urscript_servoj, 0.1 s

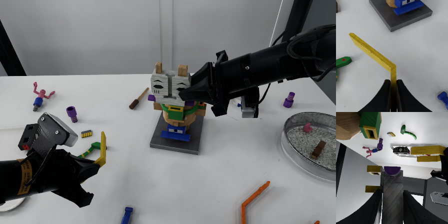R joints 10 101 -69 73 58 67, 373 -58 207, 23 85 -48, -97 20 -10, 20. L joints -16 82 -21 52 -25 -32, 280 137 88, 59 -50 -64, -66 -75 -2, 6. Camera -2 -21 470, 76 1 -65, 0 -100 -1
servoj([0.1683, 1.7553, -1.1968, 1.2765, 1.0068, 1.1628]) # right
rq_move(204) # right
servoj([-0.2765, 1.4266, -0.3615, 0.9011, -0.4344, -0.5659]) # left
rq_move(241) # left

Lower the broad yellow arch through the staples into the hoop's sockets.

servoj([0.1467, 1.8462, -1.2758, 1.2420, 1.0467, 1.2428]) # right
rq_move(255) # right
servoj([-0.3392, 1.3914, -0.4638, 0.8112, -0.3266, -0.6719]) # left
rq_move(255) # left
